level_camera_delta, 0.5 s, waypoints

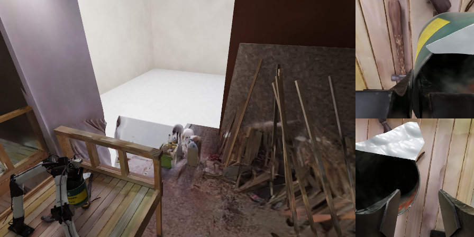R -742 1016 1000, 14 72 68, 98 0 -19, 60. L -895 1118 1063, 11 93 36, 93 3 -36, 6. Camera 1363, 0 45 89, 100 0 0

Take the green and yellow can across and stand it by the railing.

R503601511483507503501 L503493505503498497494
